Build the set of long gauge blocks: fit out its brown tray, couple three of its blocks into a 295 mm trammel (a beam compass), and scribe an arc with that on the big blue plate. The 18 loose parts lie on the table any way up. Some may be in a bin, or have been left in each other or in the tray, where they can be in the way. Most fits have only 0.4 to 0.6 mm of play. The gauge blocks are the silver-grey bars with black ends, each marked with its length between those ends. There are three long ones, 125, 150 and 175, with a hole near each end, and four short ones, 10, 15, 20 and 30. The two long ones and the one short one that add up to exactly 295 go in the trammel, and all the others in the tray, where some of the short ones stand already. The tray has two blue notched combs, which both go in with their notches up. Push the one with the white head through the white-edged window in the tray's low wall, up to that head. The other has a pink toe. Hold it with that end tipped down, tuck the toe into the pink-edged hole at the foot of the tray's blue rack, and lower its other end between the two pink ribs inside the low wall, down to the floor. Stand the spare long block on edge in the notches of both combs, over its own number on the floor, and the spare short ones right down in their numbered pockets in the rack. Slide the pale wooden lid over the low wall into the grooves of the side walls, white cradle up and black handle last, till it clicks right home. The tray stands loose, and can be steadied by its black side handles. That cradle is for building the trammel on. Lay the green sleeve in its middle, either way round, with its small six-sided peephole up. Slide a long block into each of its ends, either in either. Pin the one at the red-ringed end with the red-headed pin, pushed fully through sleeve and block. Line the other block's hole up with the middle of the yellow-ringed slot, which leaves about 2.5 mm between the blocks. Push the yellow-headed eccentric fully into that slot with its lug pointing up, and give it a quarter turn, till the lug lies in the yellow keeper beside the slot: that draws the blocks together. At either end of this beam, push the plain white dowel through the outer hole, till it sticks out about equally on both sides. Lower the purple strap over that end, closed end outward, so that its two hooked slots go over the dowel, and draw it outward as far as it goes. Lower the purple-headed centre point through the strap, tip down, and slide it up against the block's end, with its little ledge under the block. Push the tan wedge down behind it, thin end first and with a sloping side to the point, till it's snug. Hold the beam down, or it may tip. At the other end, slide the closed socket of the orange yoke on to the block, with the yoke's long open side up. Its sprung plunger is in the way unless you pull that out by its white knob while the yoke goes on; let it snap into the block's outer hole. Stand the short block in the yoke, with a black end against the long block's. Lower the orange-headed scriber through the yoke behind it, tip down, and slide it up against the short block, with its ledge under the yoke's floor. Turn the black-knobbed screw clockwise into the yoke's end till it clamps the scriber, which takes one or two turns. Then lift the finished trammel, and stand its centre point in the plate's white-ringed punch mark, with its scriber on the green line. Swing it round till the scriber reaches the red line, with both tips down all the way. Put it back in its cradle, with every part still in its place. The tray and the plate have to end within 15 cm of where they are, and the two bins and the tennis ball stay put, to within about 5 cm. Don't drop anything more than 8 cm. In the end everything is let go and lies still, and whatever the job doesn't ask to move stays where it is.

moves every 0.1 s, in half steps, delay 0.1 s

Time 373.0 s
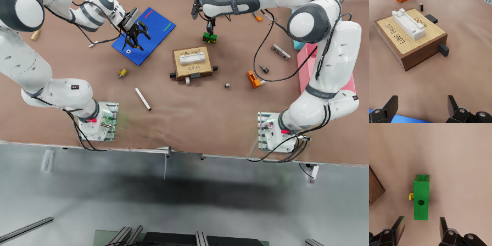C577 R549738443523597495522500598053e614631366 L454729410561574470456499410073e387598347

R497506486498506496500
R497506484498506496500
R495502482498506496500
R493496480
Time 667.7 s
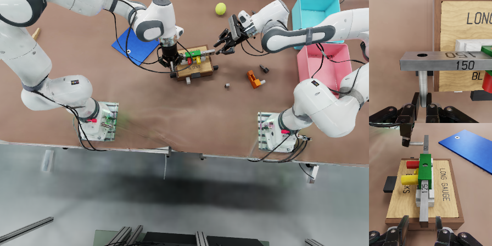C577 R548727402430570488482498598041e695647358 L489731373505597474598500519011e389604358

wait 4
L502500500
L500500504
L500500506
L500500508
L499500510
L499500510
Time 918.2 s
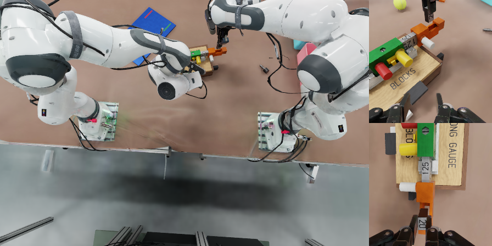C577 R553719404500599487479513597014e604601314 L522726362536574556584500446040e414599319

R504504500
R502502500
hold
hold
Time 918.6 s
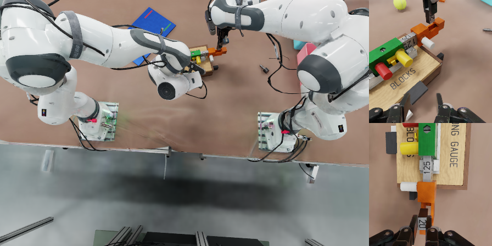C577 R553719403500599487479513597014e604601314 L522726362536574556584500446040e414599319

hold
R500508502
R500514502
R500518502504502500490
R500522504
R498522504
R498522504
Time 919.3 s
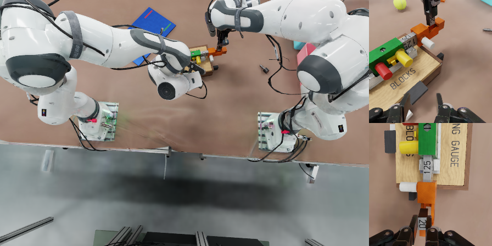C577 R553721403501599487479512597014e604601314 L522726362536574556584500446040e414599319

R496518506
R496514508
R497510510
R499510512
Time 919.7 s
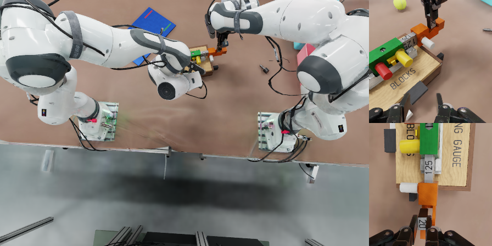C577 R553722402501599488478512597014e604601314 L522726362536574556584500446040e414599319

R499510512
R499510512
R501508510
R500506508
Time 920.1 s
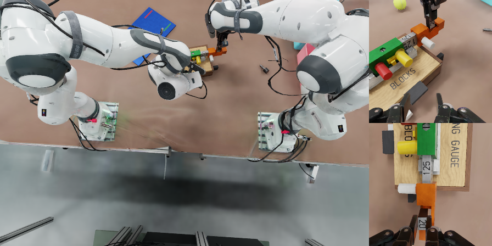C577 R553723402500599488480512597014e603602314 L522726362536574556584500446040e414599319

R498504506
R498500504
R496496504
R496494504
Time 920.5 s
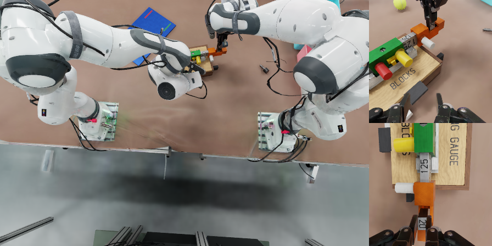C577 R554724403501599488480512597014e602602314 L522726362536574556584500446040e414599319

R496494502
R498494500
hold
hold
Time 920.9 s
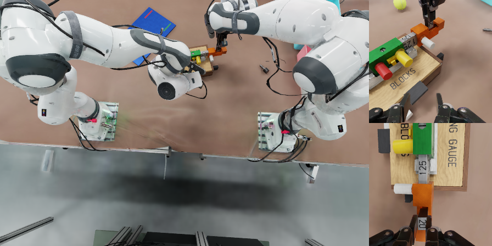C577 R553724404500599489480511597014e602603314 L522726362536574556584500446040e414599319

R504500498
R504500498
R504500496
R502500496
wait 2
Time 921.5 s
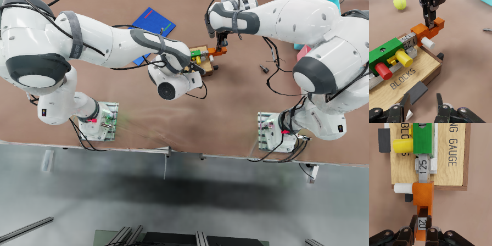C577 R553724403501599489480511597014e602603314 L522726362536574556584500446040e414599319

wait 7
R500502500
R500504500
R500506500
R500506498
R500508498
R500510498
R500512498
R500512498
R500512500
R502512500
R502512502
R502510502
R502508502
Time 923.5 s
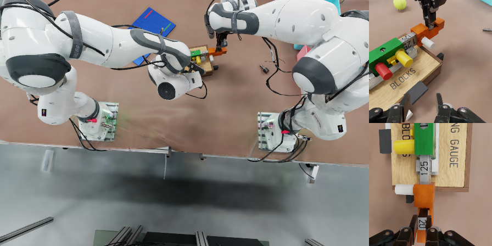C577 R553724403500599488480512597014e601603314 L522726362536574556584500446040e414599319

R502504502
R502504502
R502504502
R502504502
R502504502
R502504502
R502504502
R502504500
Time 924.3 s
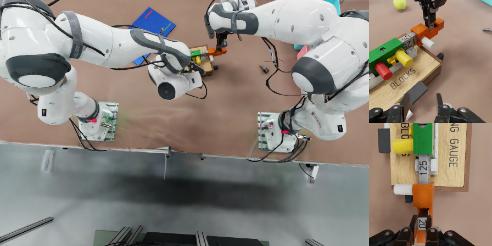C577 R553725403500599488480512597014e601603314 L522726362536574556584500446040e414599319

hold
R496494498
R496492498
R496492498
R496494498502500500490
R496496498506500500490
R498498496512500501490
R498500496516500501490
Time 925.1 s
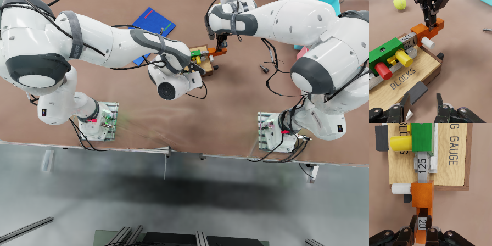C577 R553726403501599489480511597014e601603314 L522726362536574556584500446040e414599319

R500500496518500501490
R502500496518502501490
R504498496516502501490
R504498498512502501490
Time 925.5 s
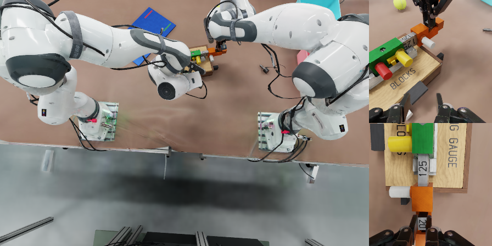C577 R552728403500600496478504598014e601603311 L522726362536574556584500446040e414599319

R504498498508502502490
R504498498
R504500498
R502500498
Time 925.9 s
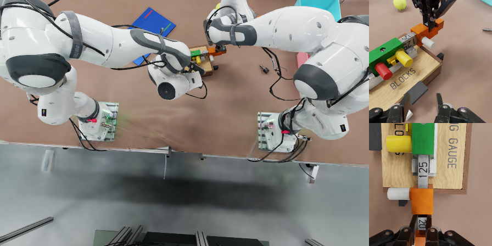C577 R552729403500600499478501598014e601602310 L522726362536574556584500446040e414599319

R502502498
R500504498
hold
hold
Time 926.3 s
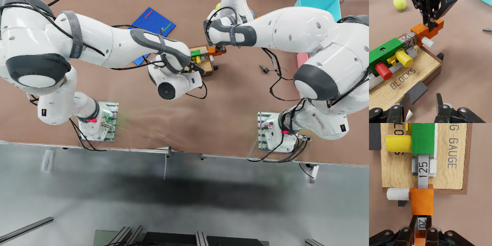C577 R552729403500600500478500598014e601602310 L522726362536574556584500446040e414599319

hold
hold
hold
R504498498
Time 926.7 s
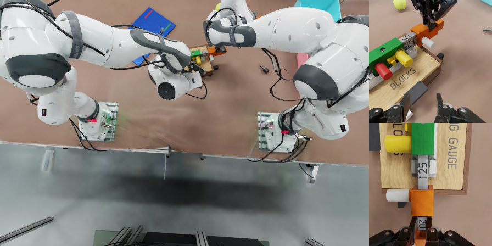C577 R552730403500600500479500598014e601602310 L522726362536574556584500446040e414599319

R504496500
R504496500
R504498500
R502498500
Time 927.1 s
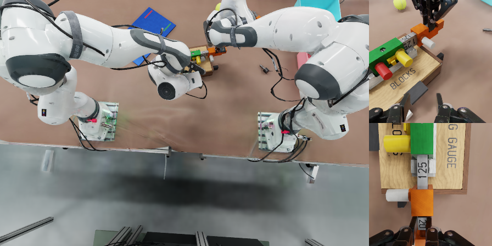C577 R552730403500600501480499598014e602602310 L522726362536574556584500446040e414599319

hold
hold
hold
hold
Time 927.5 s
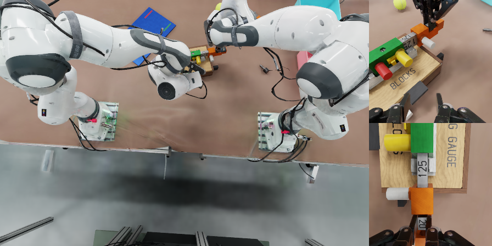C577 R552730403500600501479499598014e602602311 L522726362536574556584500446040e414599319

hold
R496500498
R494500498
R494500498
R492500498
R492500500500498498490
R492500500
R490500501
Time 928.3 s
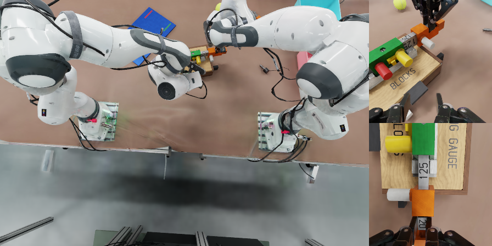C577 R552730402500600501479499598014e602602311 L522726362536574556584500446040e414599319

R490500501
R490500503
R492500502
R494500502
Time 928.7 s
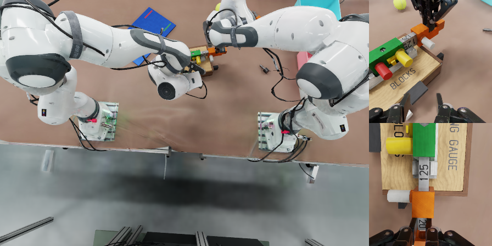C577 R551730402500600501478499598014e602602311 L522726362536574556584500446040e414599319

R494500502
R494500502
R494500502
R494500502
R494500502
R494500502
R494500502
R494500502
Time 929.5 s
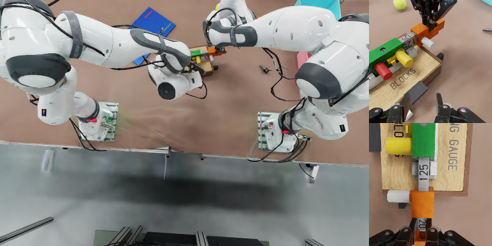C577 R551730402500600500478500598014e602602311 L522726362536574556584500446040e414599319

R494500500
R494500500
R494500500
R494500500
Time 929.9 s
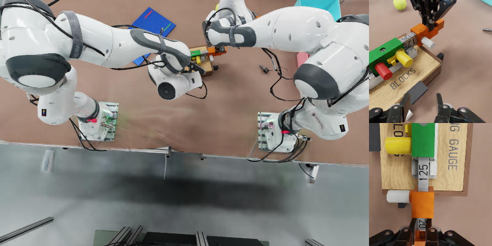C577 R551730402501600500478500598014e601602311 L522726362536574556584500446040e414599319

R494500500502500500519
R494500500502500500519
R494500500502500500519
R500502500502500500509
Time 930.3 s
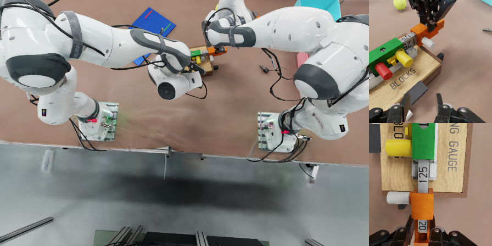C577 R550729403501600501478500597028e601603310 L522726362536574556584500446040e414599319

hold
hold
hold
hold
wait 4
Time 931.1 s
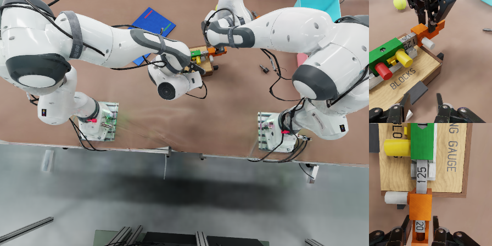C577 R550730403502600501478499597032e600603310 L522726362536574556584500446040e414599319

hold
hold
hold
hold
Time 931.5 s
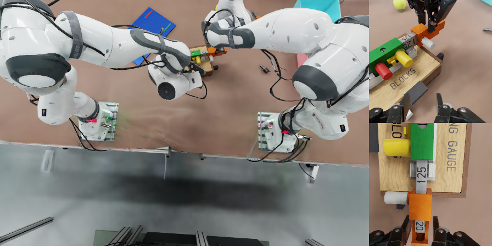C577 R550730403501600502478499597032e600603310 L522726362536574556584500446040e414599319

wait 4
R506490498
R508482500
R510456499
R514432499
R531424512500506504514
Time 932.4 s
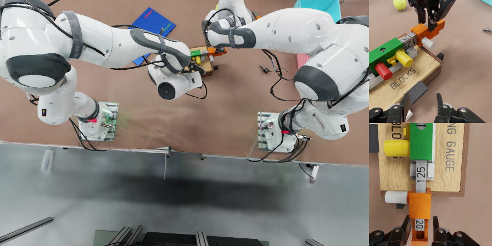C577 R550728403501600503478497598032e602602309 L522726362536574556584500446040e414599319

R547428523502512508514
R568460538507518512514
R583494545509522515500
R585520547511522515500
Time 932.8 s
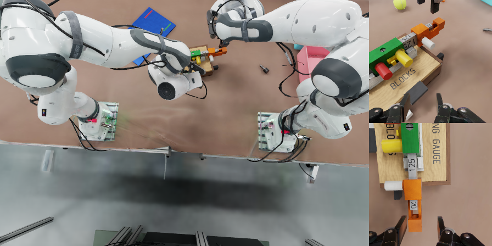C577 R555718408497600507486493599046e611598310 L522726362536574556584500446040e414599319

R585532549513524515500
R581532553515524515500
R578528557515524515500
R578526561515526519500
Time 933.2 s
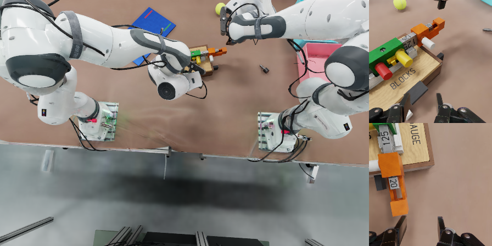C577 R567722415490598515500485599047e618596313 L522726362536574556584500446040e414599319

R576526564513526521500
R572526564513524521500
R574526564513522521500
R576526566513522521500
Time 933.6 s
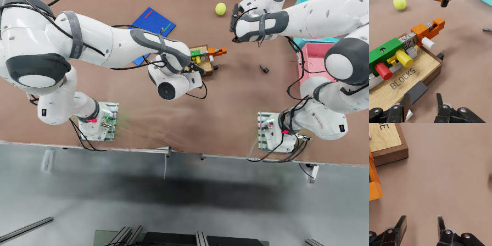C577 R577726424483596524517479596047e619596317 L522726362536574556584500446040e414599319

R576526566513520519500
R578528569513520517500
R581530573513520517500
R575530578513520515500
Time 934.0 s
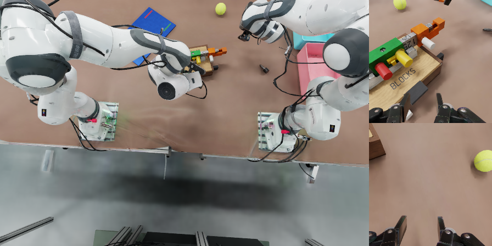C577 R588730431474591532533477592047e620597323 L522726362536574556584500446040e414599319

R573532584513520517500
R569536588513520517500
R565538588513518519500
R567538590511518521500
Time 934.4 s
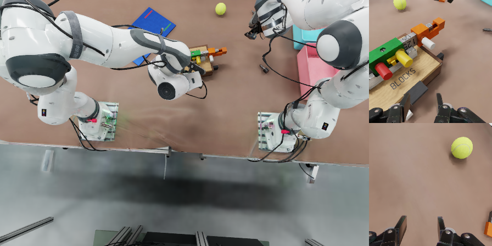C577 R600733438469585541548476585047e618599329 L522726362536574556584500446040e414599319

R568538592511518523500
R567538590511516523500
R572536592511516523500
R574536592513516523500
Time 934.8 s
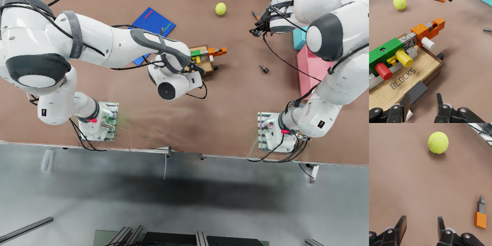C577 R610737447463579548560481578047e616604337 L522726362536574556584500446040e414599319

R575536590513516523500
R577536590514516525500
R579538589512516525500
R575536586511514523500
